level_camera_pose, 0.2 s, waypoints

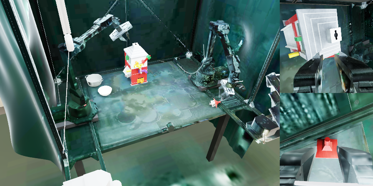R 543 867 1048, -13 99 2, -5 2 -100, 32. L -84 570 1308, 40 79 46, 81 -54 23, 20. Camera 936, 0 62 78, 100 0 0
R636717512487599502495502400032 L479642577540579546581446523020

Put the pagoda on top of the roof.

R636718512487599502495502400032 L479642577540579546581446524021
